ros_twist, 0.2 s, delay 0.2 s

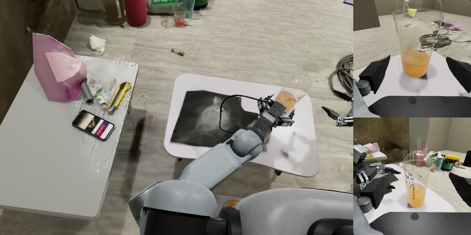R 517 -285 178, 58 81 -6, 82 -58 0, 92. L 530 -156 99, 79 -56 -25, -58 -81 0, 91. Camera -34 232 923, 47 1 -88, 12 -99 5

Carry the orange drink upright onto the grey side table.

right_twist: {linear: {x: 0.000, y: 0.000, z: 0.000}, angular: {x: 0.00, y: 0.00, z: 0.00}}
right_gripper: {position: 0.092}
left_twist: {linear: {x: 0.043, y: -0.028, z: -0.019}, angular: {x: 0.00, y: 0.01, z: 0.00}}
left_gripper: {position: 0.092}
